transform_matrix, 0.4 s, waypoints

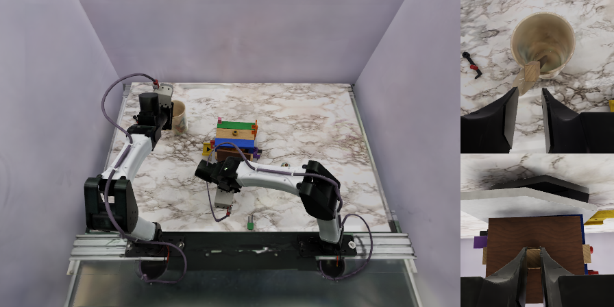R 267 30 99, 50 -8 -86, 16 99 0, 14. L 438 285 177, 85 -4 -52, -12 -98 -13, 27. Camera -162 46 951, 50 -1 -87, -1 -100 1
right matrix: -0.853 0.156 0.497 0.267 0.135 0.988 -0.079 0.030 -0.503 0.000 -0.864 0.099; gripper: 0.014
left matrix: 0.511 -0.121 0.851 0.438 -0.171 -0.985 -0.037 0.285 0.842 -0.127 -0.524 0.177; gripper: 0.027

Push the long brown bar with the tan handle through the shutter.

right matrix: -0.853 0.157 0.498 0.268 0.135 0.988 -0.079 0.030 -0.505 0.000 -0.863 0.099; gripper: 0.000
left matrix: 0.493 -0.117 0.862 0.442 -0.175 -0.984 -0.034 0.283 0.852 -0.134 -0.506 0.186; gripper: 0.028
